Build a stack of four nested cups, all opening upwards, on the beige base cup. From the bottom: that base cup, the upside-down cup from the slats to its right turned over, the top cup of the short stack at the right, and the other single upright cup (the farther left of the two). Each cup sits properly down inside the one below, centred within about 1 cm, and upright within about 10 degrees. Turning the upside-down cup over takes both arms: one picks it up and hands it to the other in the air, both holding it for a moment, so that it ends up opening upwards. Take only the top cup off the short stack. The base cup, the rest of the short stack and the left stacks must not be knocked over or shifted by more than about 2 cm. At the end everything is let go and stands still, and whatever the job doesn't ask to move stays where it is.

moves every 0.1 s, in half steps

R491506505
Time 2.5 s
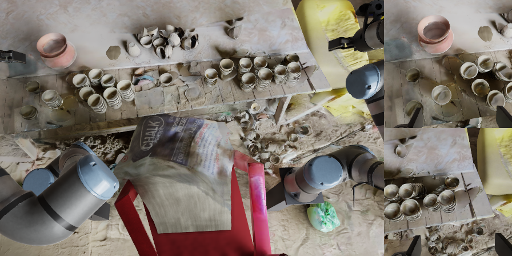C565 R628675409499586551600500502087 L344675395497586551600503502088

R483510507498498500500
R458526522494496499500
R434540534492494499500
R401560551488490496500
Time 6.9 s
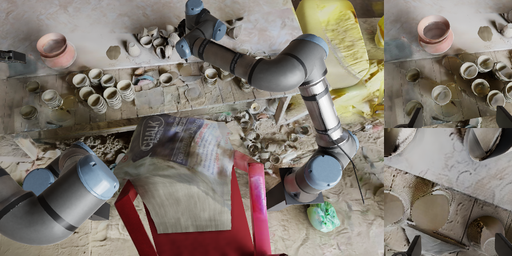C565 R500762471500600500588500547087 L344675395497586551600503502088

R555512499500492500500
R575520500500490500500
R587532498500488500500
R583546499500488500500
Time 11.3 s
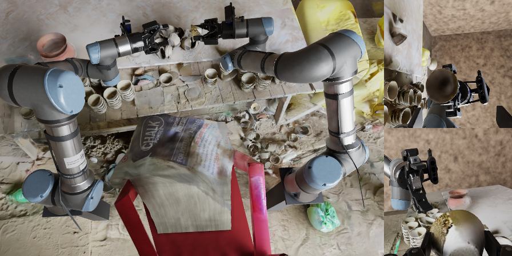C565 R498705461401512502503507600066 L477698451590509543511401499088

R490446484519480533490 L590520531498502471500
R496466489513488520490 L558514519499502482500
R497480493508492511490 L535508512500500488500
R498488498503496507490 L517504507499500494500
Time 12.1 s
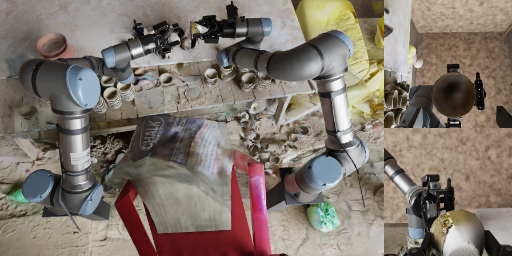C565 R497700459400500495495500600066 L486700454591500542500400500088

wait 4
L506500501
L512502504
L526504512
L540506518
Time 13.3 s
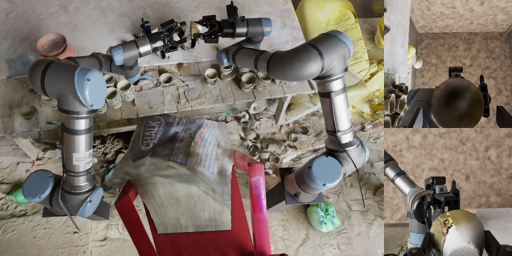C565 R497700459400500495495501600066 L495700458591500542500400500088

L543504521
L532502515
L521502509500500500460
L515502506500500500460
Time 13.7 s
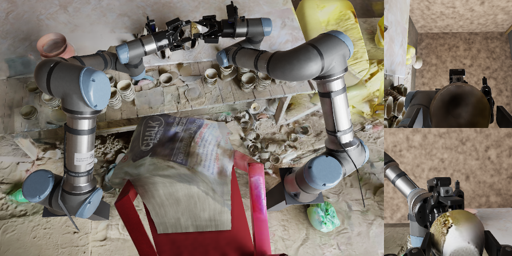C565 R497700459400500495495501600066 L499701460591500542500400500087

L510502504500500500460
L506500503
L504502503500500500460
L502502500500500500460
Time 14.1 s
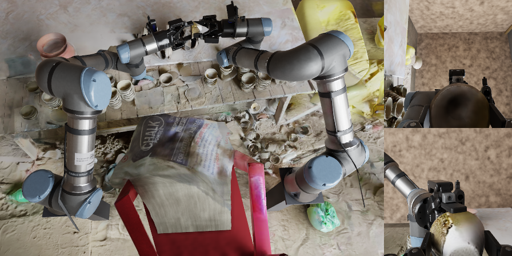C565 R497700459400500496496501600066 L500701460591500542500400500071

L502502500500500500460
L502502500500500500460
hold
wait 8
R500498498500500500522
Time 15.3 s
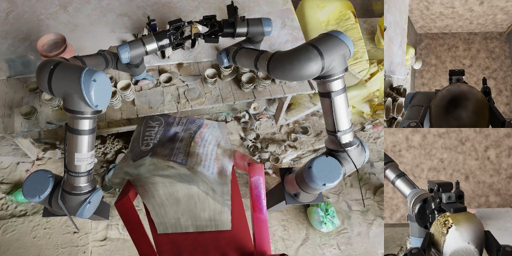C565 R497700459400500496496501600066 L500701460591500542500400500071

R500498498500500500522
R509498497500500500522
R516498499500498500522
R535504499501500496517 L496502497
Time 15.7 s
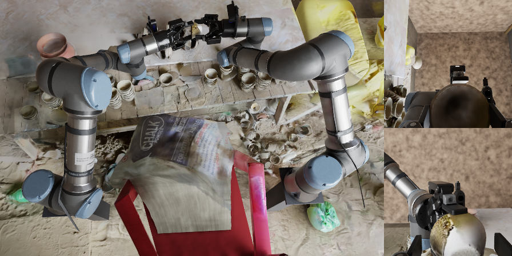C565 R498700459400500496496500600086 L500701460591500542500400500071

R552510502499500492500 L490502496
R568520505499502480500 L479506493499500506490
R580530507499504469500 L468512487498500512490
R586548508496506451500 L453524476498502524490
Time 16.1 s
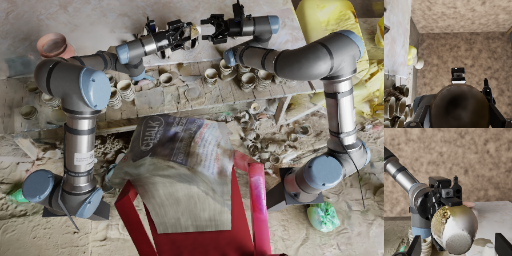C565 R505701460400507497497501600087 L498702460591502542502400500071

R588564508494508436500 L440538468498502536490
R586582508492510422500 L434560459497502554490
R585594503492510412500 L431576450497500568490
R581602501491510405500 L430592444497500583490
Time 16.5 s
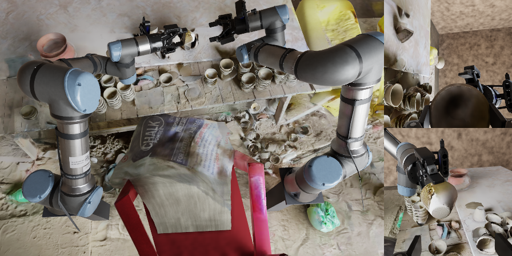C565 R515709462407536501503504600087 L491708456588521542522402501071

R582604497491510401500 L429604438495500592490
R580604497490510399500 L428610434495502596490
R582602497490510397500 L428614430494502600490
R581598501490510397500 L427616428494504600490
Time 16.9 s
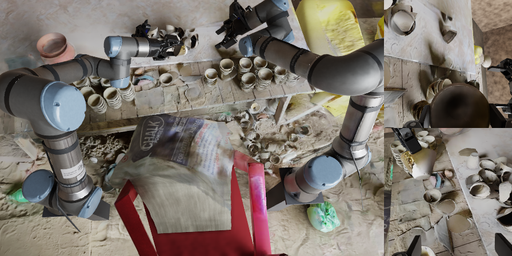C565 R522721463426567503509506599087 L484719450576549542553415503071

R581596503490510395500 L427616428494504602490
R581594503492510397500 L424614429496504603490
R578594504492510399500 L426610431496502603490
R570596505492510410500 L425604435496502601490
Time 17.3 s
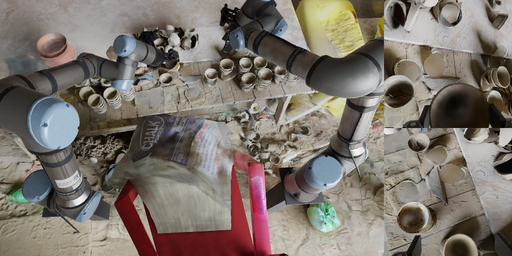C565 R533734463465594502517504599087 L474736441545580540586450505071

R562602504493510418500 L429598438496502599490
R548594504494508436500 L436584447496502587490
R536588504496506451500 L445574453496502576490
R522572501497504469500 L457556465497502558490
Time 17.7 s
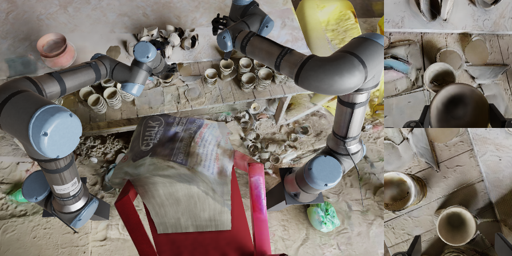C565 R539744463492600500521501598087 L467746435515591538598481505071

R514560502499502482500 L468542473499502542490
R506542501500500490500 L480526483500500528490
R502528500 L487514490499500516490
R500518498 L495506495501500508490
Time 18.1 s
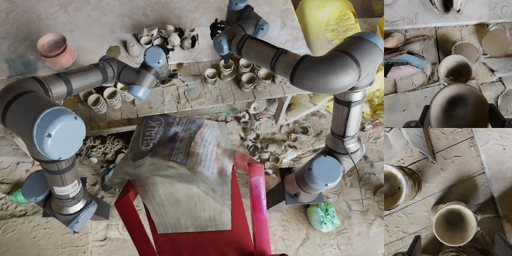C565 R541750464499600500522500598087 L464751432499593537600499505071

R500512498 L496502497
R500508498
R500506500
R500504500
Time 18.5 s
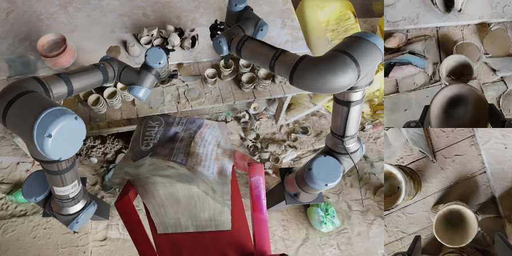C565 R541751464500600500521500598087 L463751432498593538600500505071

hold
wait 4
R500504500 L500502510
R500510500 L501504518
R500524500 L501514543
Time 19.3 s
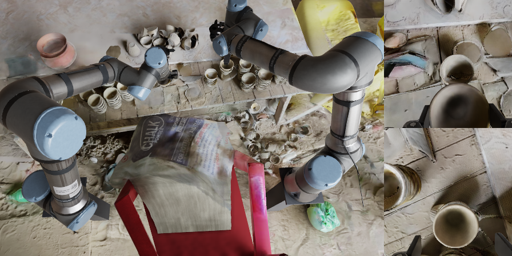C565 R541752464500600500521500598087 L463751432498593538600500505071

R502540498 L502522563
R503556496 L501538583
R505568497 L501550595
R503566496 L500564587
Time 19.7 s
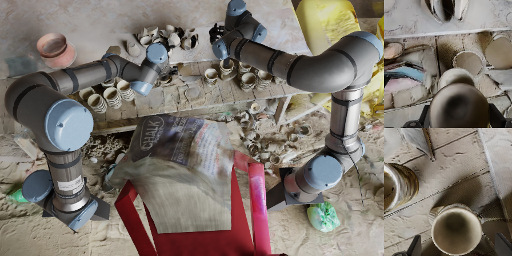C565 R541756464500600500521500598087 L463754439498593538600500505071

R502562498 L500572575
R502548498 L500572553
R502536498 L501568535
R502524498500500500460 L501552520
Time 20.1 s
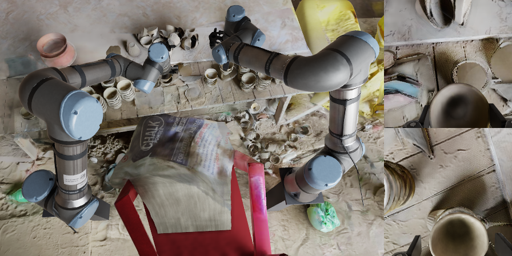C565 R541763463500600500521500598087 L463763448498593538600500505071

R502516498500500500460 L500540510
R502512500500500500460 L501526506500500500517
R502508500 L500518502498500500517
R502506500500500500460 L500514502498500500517
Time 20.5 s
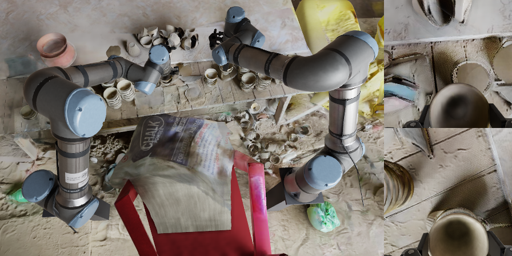C565 R541764463500600500521500598071 L464766449498593538600500505072

R502506498498500500460 L498510500498500500517
R502500498498500500460 L498500500500500502514
R502494498498500500460 L500488500
R500476498 L490468500
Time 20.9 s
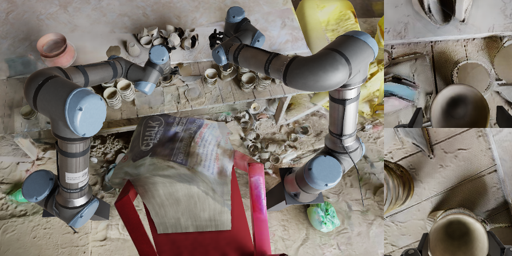C565 R541764463500600500521500598071 L463767449498593538600500505088

R500458498500502500490 L480450499498500502500
R490430496500508500490 L454430499
R481406495502514500490 L428418497494500499500
R463386488500526500490 L388414492492500499500
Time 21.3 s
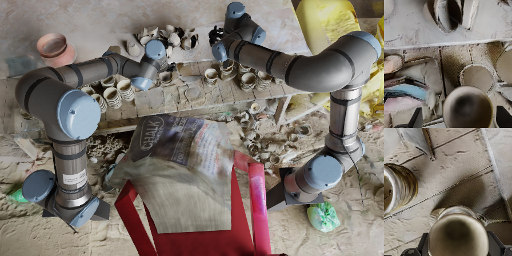C565 R540758463500600499524500597071 L459759449498593537600500505088

R450372484500534500490 L354416487488500498500
R429368476500548500490 L324422486488500500500
R414368470500556500490 L304428483486500500500
R397384463502564500490 L292434483486500500500
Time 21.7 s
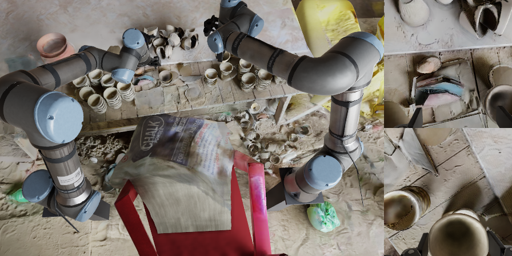C565 R534745461500600499538500593071 L442750448498594533600500505088

R383398459502568500490 L284438482484500499500
R368428453502570500490 L280448481484502499500
R358454451502570500490 L276456480484502499500
R348486447500572500490 L274468480484502499500
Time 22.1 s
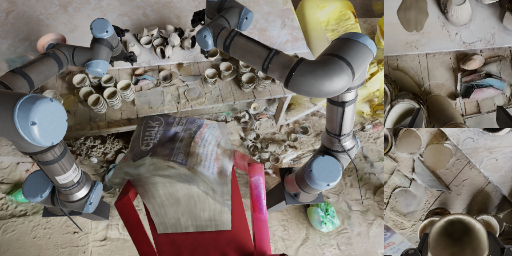C565 R517733455500600500565500576071 L413742446498596526600500505088

R343512445500572500490 L272476480484500499500
R339528444500572500490 L274486480486500498500
R337538442500572500490 L276492480486500498500
R335544441500572500490 L274498480486500498500
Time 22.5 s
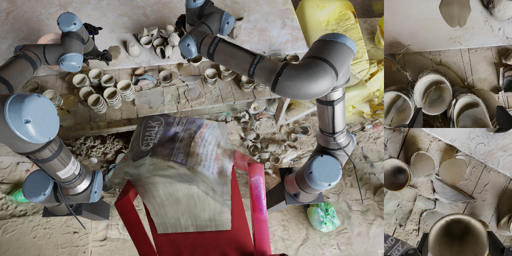C565 R498736449500600500585500553071 L385740444499598520600500505088

R333546441500572500490 L274500480486500500500
R339546444500570500490 L272506480484500499500
R345546445500568500490 L270510480484500499500
R364540452500560500490 L270518480484500499500
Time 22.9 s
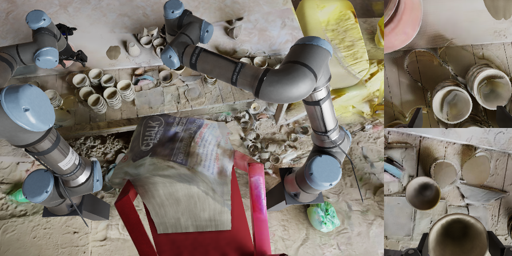C565 R479741442500600500596500527071 L358741442499599514600501505088

R379536456500552500490 L270524481484500497500
R408528467500540500490 L272532482484500497500
R431522475500530500490 L272538482484500497500
R456514485500520500490 L276544482486500498500
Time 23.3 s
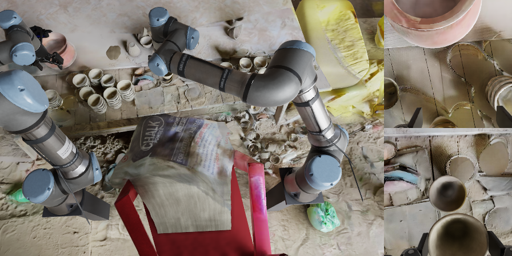C565 R467745438500600500600500508071 L330744440499600508600500505088

R473508490500512500490 L280548481486500500500
R487504494500506500490 L302556483486500500500
R492502497 L324564484488500500500
L360568488490500498500
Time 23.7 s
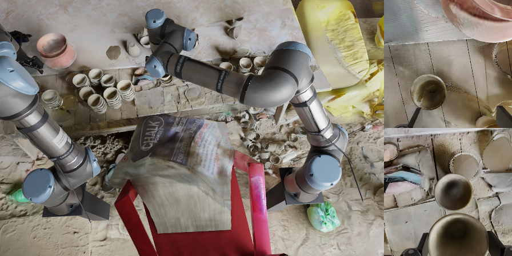C565 R464745437500600500600500505071 L306750438500600503600500505088

L392568491492500499500
L428560495
L454550497
L474536498
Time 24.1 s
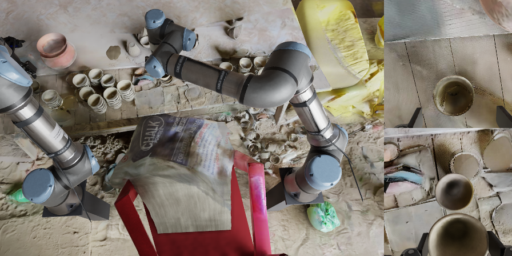C565 R464746437500600500600500504071 L296757437500600500600500505088

L486522500
L494514499
L496508497
L498506498
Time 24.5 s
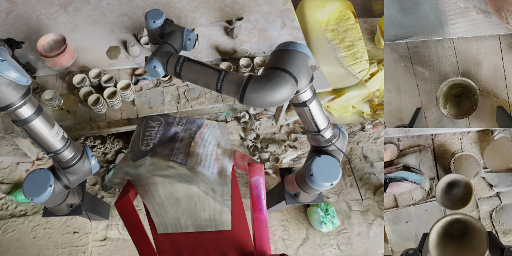C565 R464746437500600500600500505071 L295759437500600500600500505088

L498504498
L498504500
hold
hold
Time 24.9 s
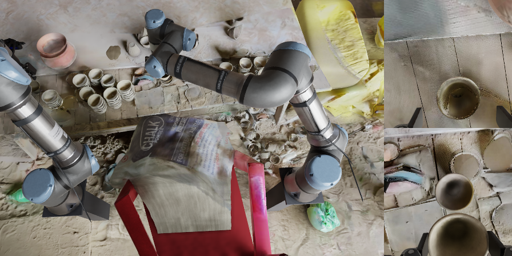C565 R464746437500600500600500505071 L295760437500600500600500505088

hold
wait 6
R501504506 L502506498
R500508512 L502510498
R500520528 L502528498
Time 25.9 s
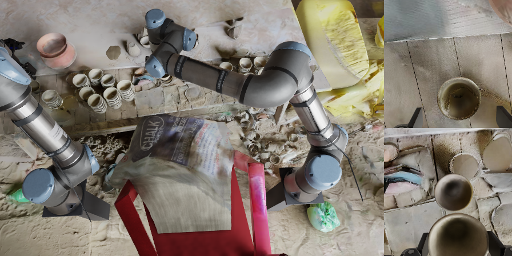C565 R464746437500600500600500505071 L295760437500600500600500505088

R497532544 L505544497
R495552556 L505560497
R494568562 L505570497
R495578556 L505570497
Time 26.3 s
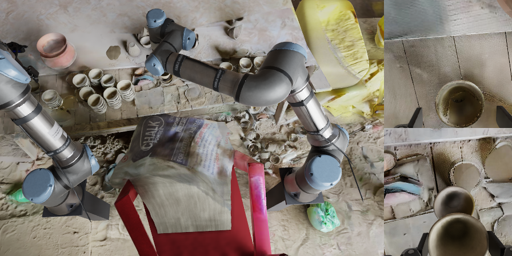C565 R464751443500600500600500505071 L295766437500600500600500505088

R496584548 L505564497
R497576532 L504552499
R499568520 L502538498
R498552510 L502526498500500500460
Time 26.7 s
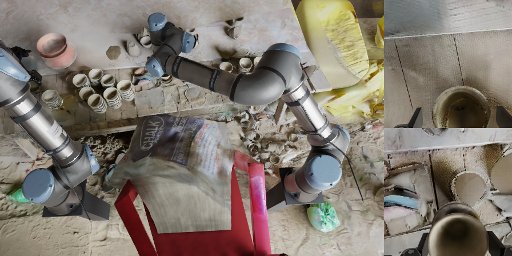C565 R464759448500600500600500505071 L295772437500600500600500505088

R499540504 L502518498500500500460
R500528502500500500516 L502512498500500500460
R500520500500500500516 L502508498
R500514500500500500516 L502506500500500500460
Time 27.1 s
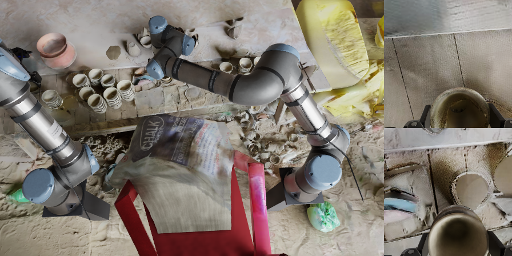C565 R464763448500600500600500505072 L295773437500600500600500505070

R500512500500500500516 L502506498500500500460
R500502500500500500514 L502500498500500500460
R500492500 L502492498500500500460
R508472499 L506476499
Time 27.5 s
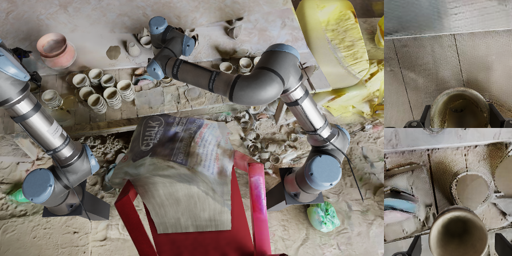C565 R464763448500600500600500504087 L295773437500600500600500505070

R516452499 L511458498
R539428498 L531432499
R557410497 L548410502
R590408492 L583396501
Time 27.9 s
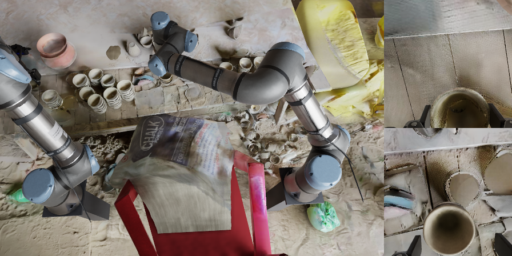C565 R467756448500600500600500504087 L298766437500600500600500505070

R617408490 L611384502
R646412489 L644380501
R664416486 L668378501
R676420486 L682380499
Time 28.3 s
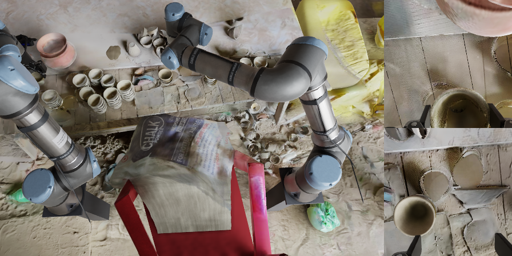C565 R484746447500600500600500504087 L314752437500600500600500505070

R681424484 L689382498
R676428486 L695388497
R673432485 L699394499
R654440486 L705408498
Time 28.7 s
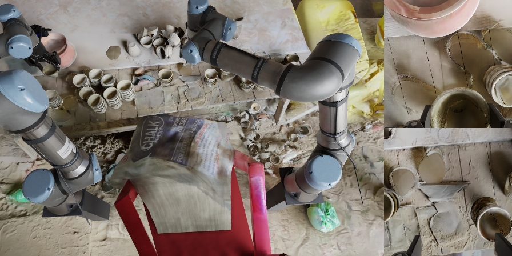C565 R502738446500600500600500504087 L334740437500600500600500505070

R636446487 L711422499
R605458490 L713444498
R578468492 L715460498
R550478494 L721476497
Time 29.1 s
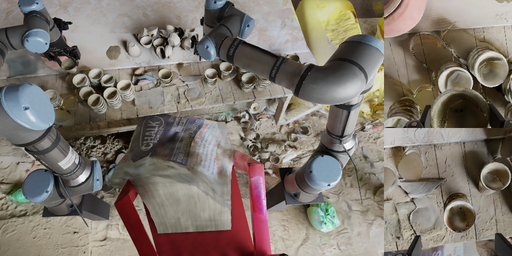C565 R519732444500600500600500504087 L363731437500600500600500505070

R529486497 L725486497
R516492499 L727494498
R508496499 L729500498
R504498499 L727508498
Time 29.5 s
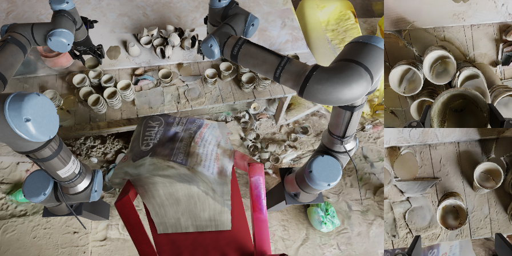C565 R522730444500600500600500504087 L390730437500600500600500505070

L725514497
L725524497
L727530498
L729538500
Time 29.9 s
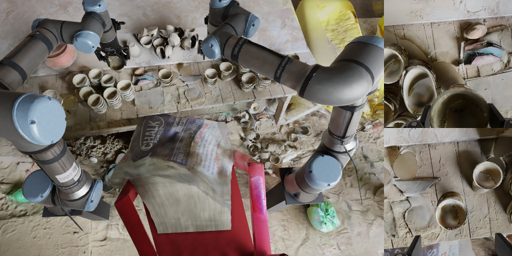C565 R522730444500600500600500504087 L417732437500600500600500505070

L729544500
L723546499
L717548498
L693544498
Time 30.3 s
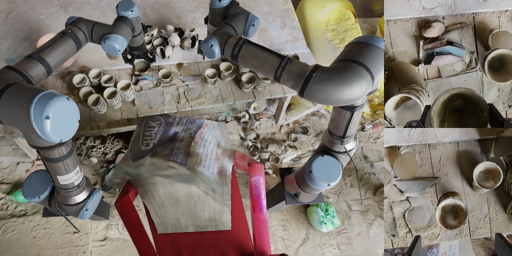C565 R522730444500600500600500504087 L440737437500600500600500505070

L668538499
L630530498
L597522499
L563516500
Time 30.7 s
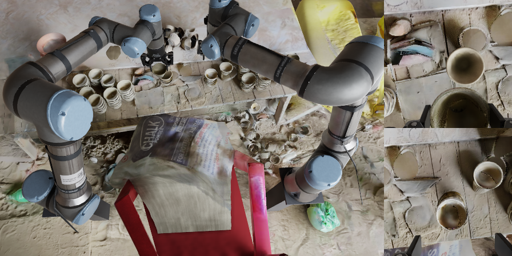C565 R522730444500600500600500504087 L460741437500600500600500505070

L537510498
L520506499
L510504500
L504502499
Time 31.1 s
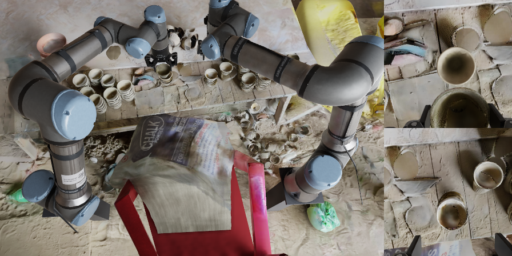C565 R521730444500600500600500504087 L464742437500600500600500505070

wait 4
L499506506
L500510512
L500522528
L499532544
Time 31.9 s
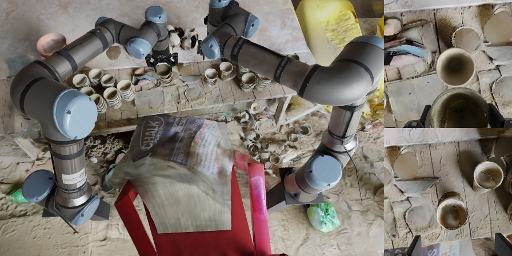C565 R521730444500600500600500505087 L464744438500600500600501505070

L497550558
L498564564
L497574558
L498580550
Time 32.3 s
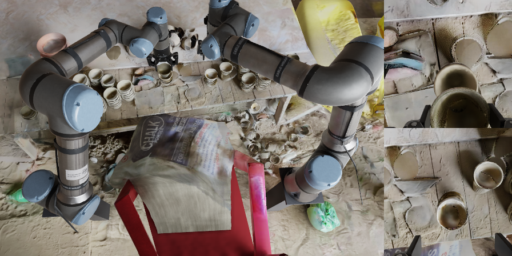C565 R521730444500600500600500505087 L464751445500600500600500505070

L499572534
L499564522
L498548514
L497536506
